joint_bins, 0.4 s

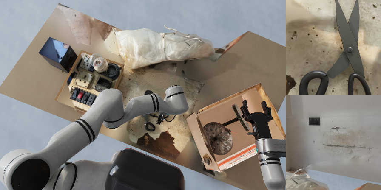R joints -9 121 -56 -104 -102 -61 119, 427 -311 244, 92 29 -26, 30 -95 -1, 64. L joints -83 -128 117 32 131 81 -331, 318 -3 20, -1 8 -100, 99 10 0, 64. Camera 124 11 973, 26 10 -96, 35 -94 0

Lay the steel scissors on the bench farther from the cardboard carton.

128 128 128 128 128 128 128 255 129 128 128 129 128 128 128 255
